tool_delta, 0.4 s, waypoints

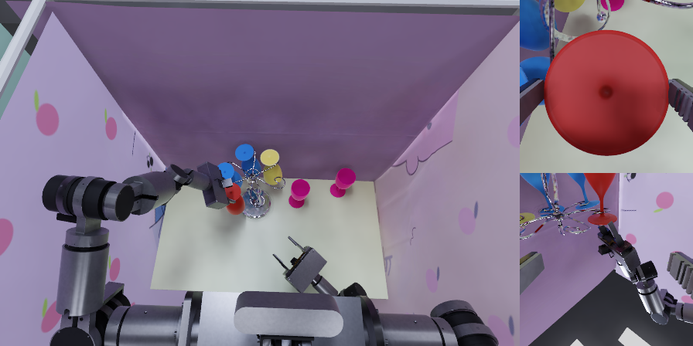R 79 1084 201, -72 -26 65, -67 0 -74, 78. L -116 998 390, 41 90 16, 29 4 -96, 74. Camera 1330, -1 91 42, 100 1 0

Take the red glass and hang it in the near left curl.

R500500500 L504499503502500501459
